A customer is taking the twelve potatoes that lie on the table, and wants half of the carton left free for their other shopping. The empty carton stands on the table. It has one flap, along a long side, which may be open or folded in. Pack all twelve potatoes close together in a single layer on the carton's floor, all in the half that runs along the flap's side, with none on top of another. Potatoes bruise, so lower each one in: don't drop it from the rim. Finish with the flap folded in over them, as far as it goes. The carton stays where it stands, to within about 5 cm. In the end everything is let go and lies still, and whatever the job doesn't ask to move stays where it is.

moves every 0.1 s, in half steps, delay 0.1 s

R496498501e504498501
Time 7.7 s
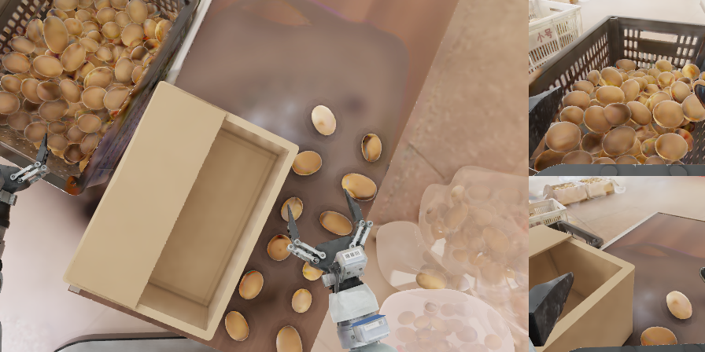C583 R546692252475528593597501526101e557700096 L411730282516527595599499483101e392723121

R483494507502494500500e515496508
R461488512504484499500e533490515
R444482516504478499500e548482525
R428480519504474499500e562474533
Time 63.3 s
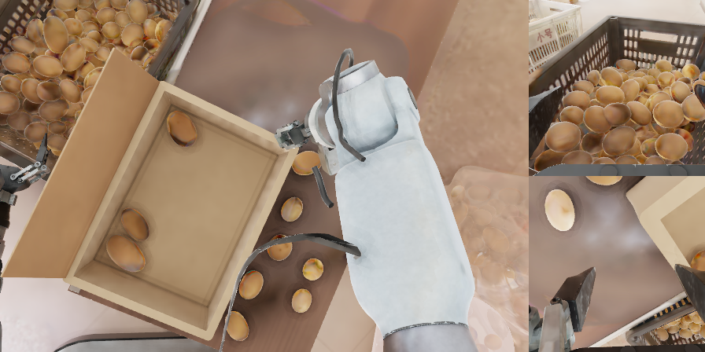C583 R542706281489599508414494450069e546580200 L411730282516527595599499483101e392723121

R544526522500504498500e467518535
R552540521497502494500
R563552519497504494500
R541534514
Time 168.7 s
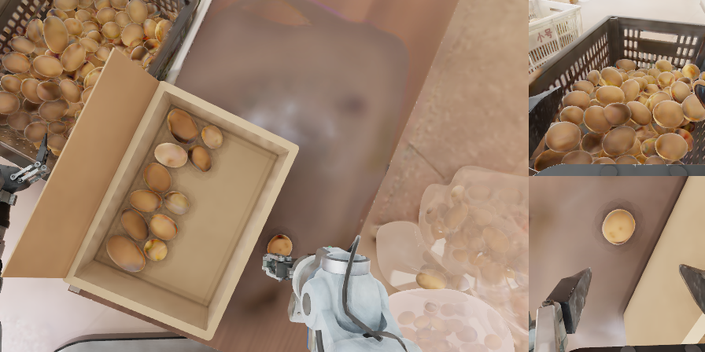C583 R538717220494600504400494508075e551564170 L411730282516527595599499483101e392723121

R512550484493516497500
R505550491496514499500
R502554500498516498500
R499558494495516497500
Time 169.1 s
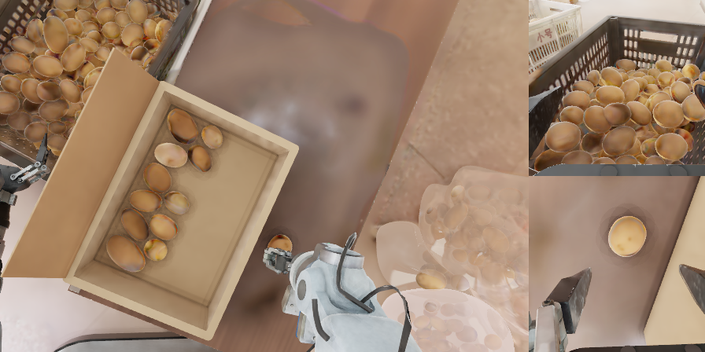C583 R540728219496600502402496520075e550569181 L411730282516527595599499483101e392723121

R499546496497512496500
R497534496498508498500
R500526498498508498500
R500522500498506498500
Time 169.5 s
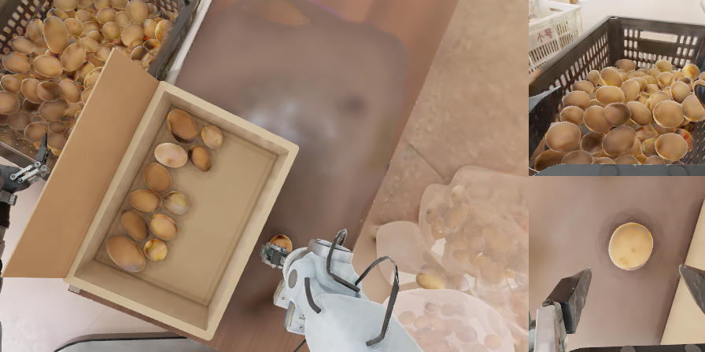C583 R539736219498600501404498527075e551574190 L411730282516527595599499483101e392723121

R500520500498504498500
R500518500500504500500
R500516500500506500500
R498516498
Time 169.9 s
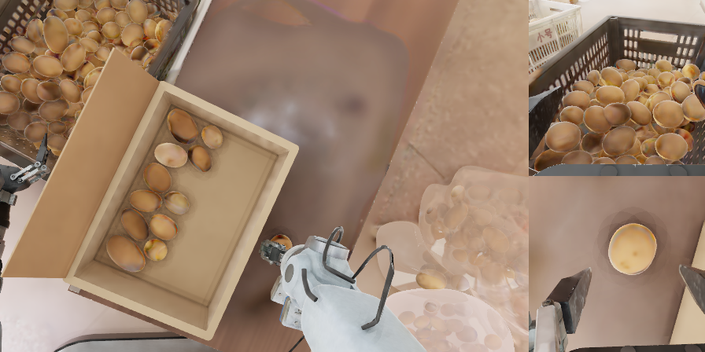C583 R539739219499600500405499530075e551577194 L411730282516527595599499483101e392723121

R500516498498504498500
R500512498
R500504500
hold
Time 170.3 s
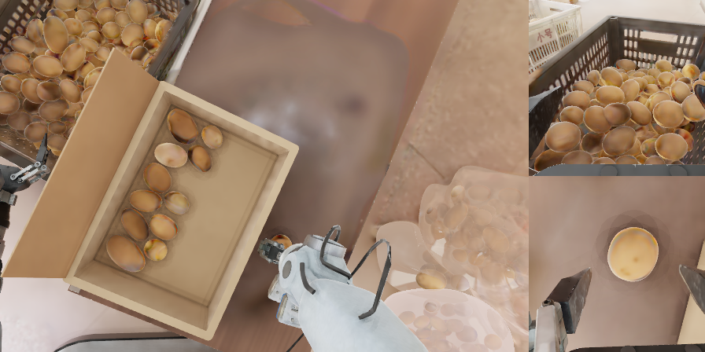C583 R539742219499600500405500532075e551579196 L411730282516527595599499483101e392723121

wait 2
R500518500500502500500
R500536498500504500500
R499548496
R499548496
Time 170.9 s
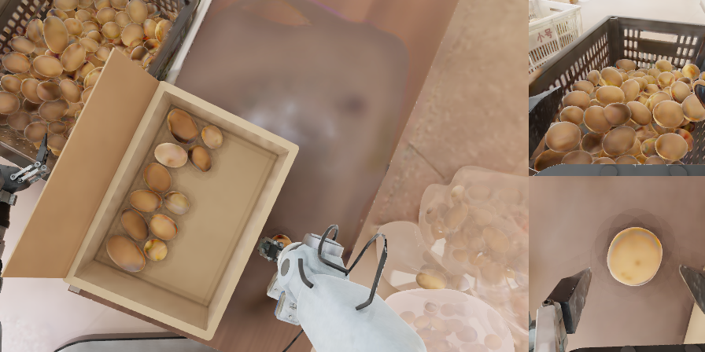C583 R540747219500600500406500534075e552583200 L411730282516527595599499483101e392723121

R500536498500500500493
R497526496500500500493
R498514498500500500465
R498506498500500500468
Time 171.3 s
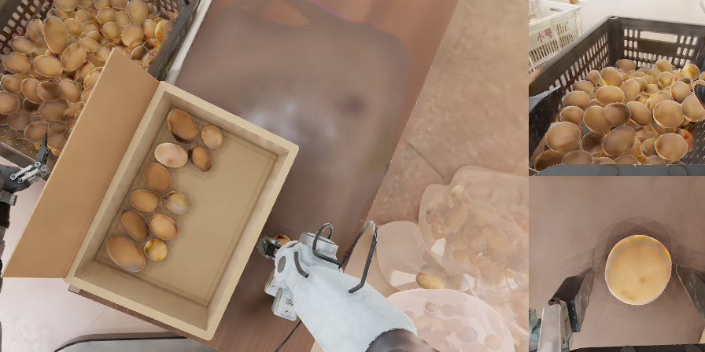C583 R540753218500600500406500534061e553588204 L411730282516527595599499483101e392723121

R500500502500500502477
R500500500500500502487
R500500500500500500487
R500500500500500500487
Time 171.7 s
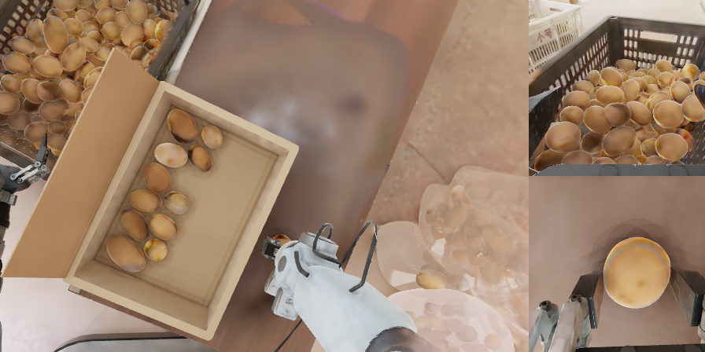C583 R539753219500600500406500534051e553588204 L411730282516527595599499483101e392723121

R500486498
R500472498
R500448498
R500430500
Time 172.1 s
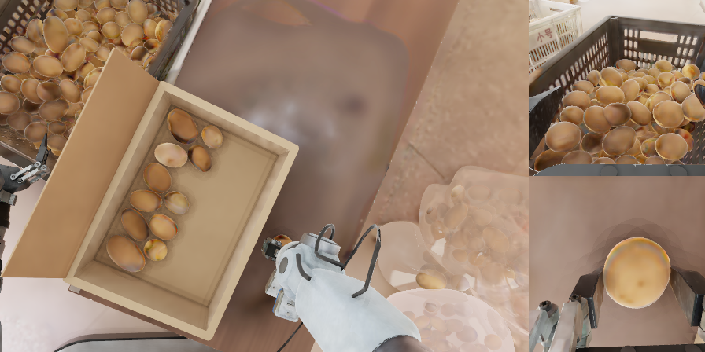C583 R539748218499600500406499534051e552584201 L411730282516527595599499483101e392723121

R500452502
R502482502
R501498494
R501500496
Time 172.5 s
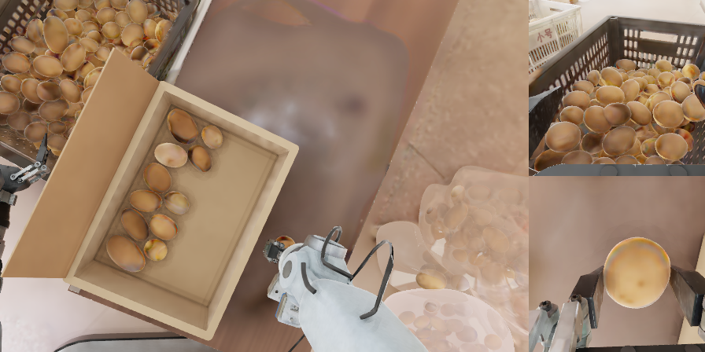C583 R539741219499600500406499534051e551578195 L411730282516527595599499483101e392723121

hold
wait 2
R500482500500492500490
R500466500500484500490
R499444506502476500490
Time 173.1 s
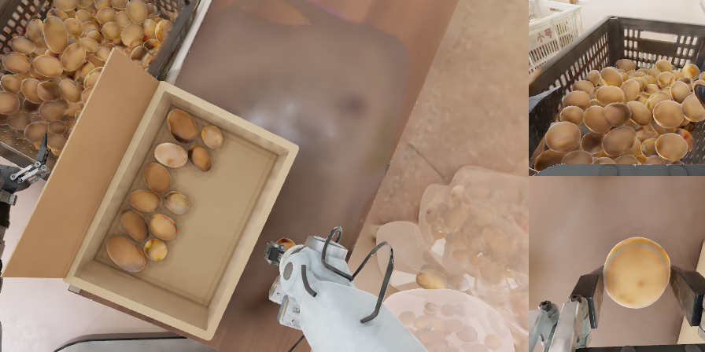C583 R540738218499600499404500529051e551576192 L411730282516527595599499483101e392723121

R499432506502472502490
R496420513502466502490
R496416517504462501490
R491416524504460501490
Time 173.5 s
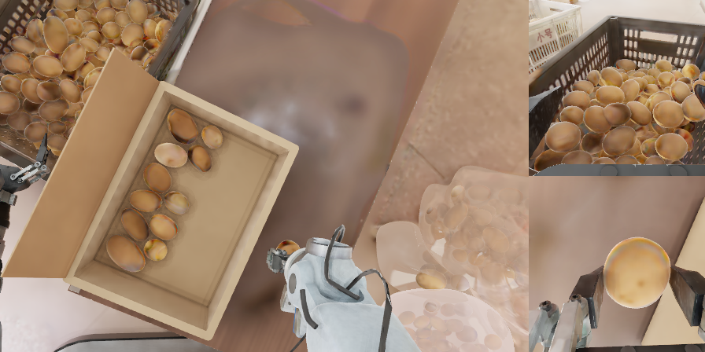C583 R539724219499600499400499504051e549568180 L411730282516527595599499483101e392723121

R485418524504462501490
R477422534504462501490
R471426537504460501490e471476458
R464436542504460501490e460478478
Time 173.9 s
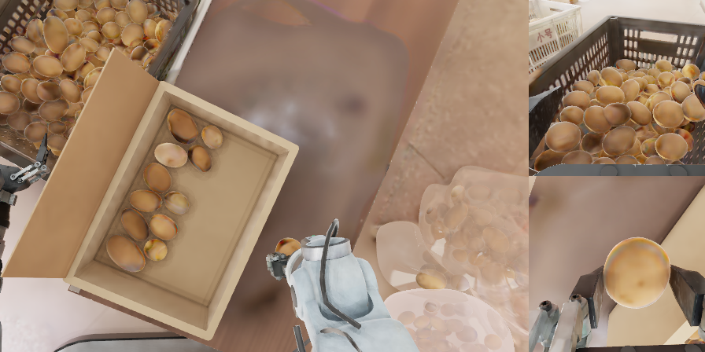C583 R535709223498600499403498476051e548563169 L411730282516527595599499483101e392723121

R462442542504460499490
R452458546504460499490
R443468551504460501490e458492518
R439488550502460502490e441494539
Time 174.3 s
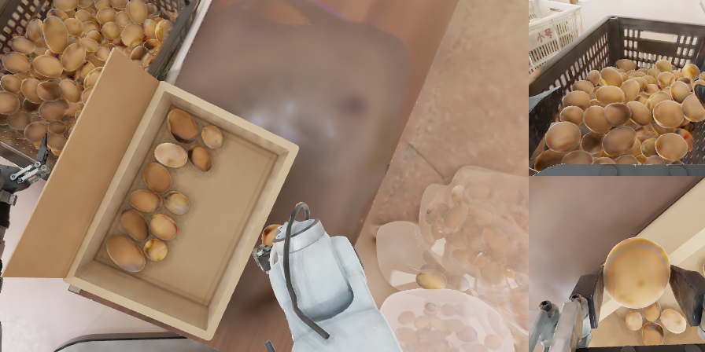C583 R527700231497600500414498450051e543561169 L411730282516527595599499483101e392723121

R443502549502460498490
R460506530500476500490
R456516531500476502490
R451526538502468500490e471514551
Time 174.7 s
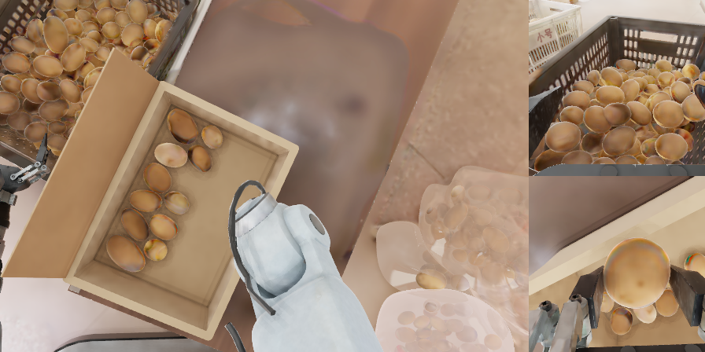C583 R519701238499600501426499433051e535561176 L411730282516527595599499483101e392723121

R456522529500474500490e472512543
R461528526500476500490
R456538533500470500490
R459534524500474500490
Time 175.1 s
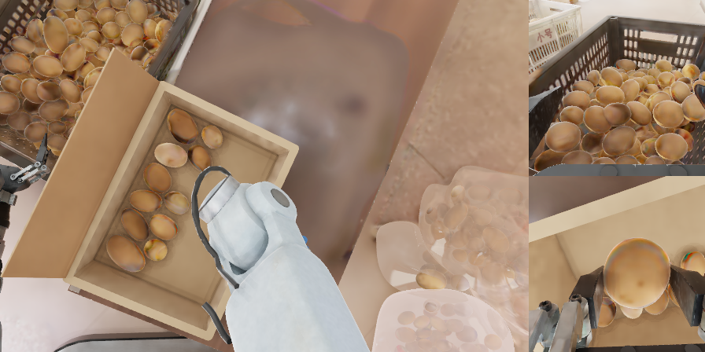C583 R510708244499600501441500419051e532565186 L411730282516527595599499483101e392723121

R461536524500474500490
R460544528500470500490e504538556
R463542522498474502490e514538551
R461544522498476502490
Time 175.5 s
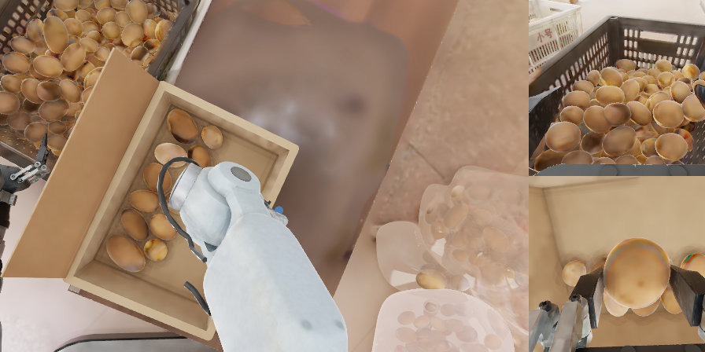C583 R504715248500600500457500410051e530571196 L411730282516527595599499483101e392723121

R457550527500470500490
R462544520500474500490e503542548
R466546517498474502490e515548546
R462556520498470502490
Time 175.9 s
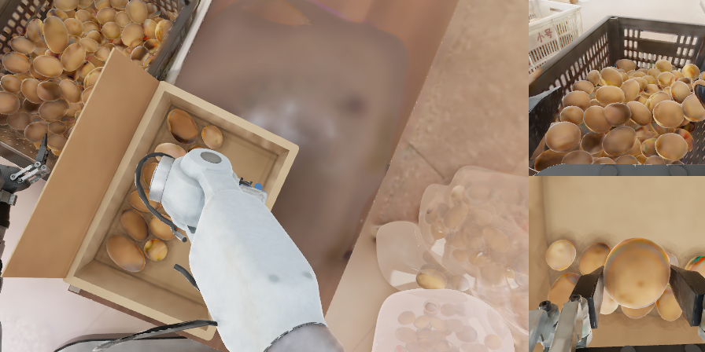C583 R498724253500600500475500403051e529579205 L411730282516527595599499483101e392723121

R464552514498474502490
R471554508500478500490e506552542
R477560509500476500490e517558544
R474562502498478502490
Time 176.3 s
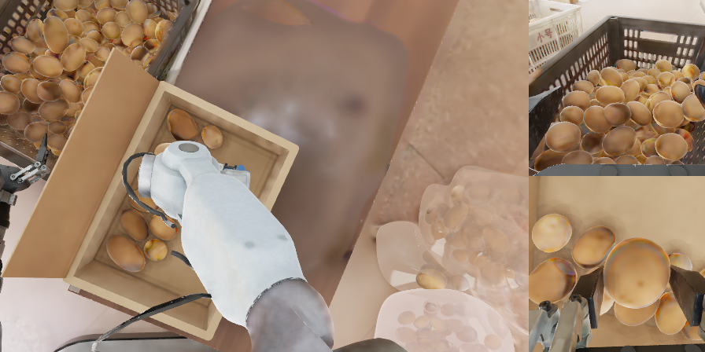C583 R494736256501600500494500400051e529587213 L411730282516527595599499483101e392723121

R480538501498488502490
R486530502e515536520
R488530504e523540521
R488532498
